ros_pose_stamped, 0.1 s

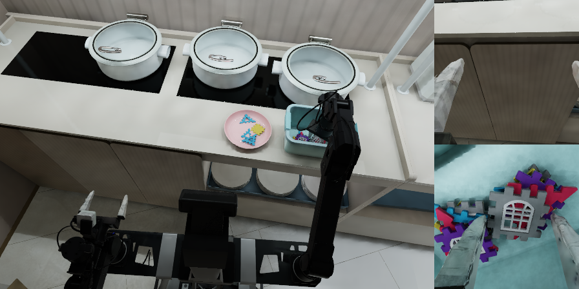R 458 -394 39, 16 -11 -98, -55 -83 1, 61. L 134 330 112, 100 -1 -6, -1 -100 -6, 99. Camera -120 -27 894, 52 3 -85, 8 -100 1
right_pose: {position: {x: 0.4577, y: -0.3945, z: 0.0392}, orientation: {x: 0.953, y: -0.287, z: 0.091, w: 0.030}}
right_gripper: {position: 0.0606}
left_pose: {position: {x: 0.1342, y: 0.3302, z: 0.1121}, orientation: {x: -0.726, y: 0.024, z: -0.687, w: 0.019}}
left_gripper: {position: 0.0992}

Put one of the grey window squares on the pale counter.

right_pose: {position: {x: 0.4584, y: -0.3956, z: 0.0393}, orientation: {x: 0.953, y: -0.287, z: 0.091, w: 0.030}}
right_gripper: {position: 0.0548}
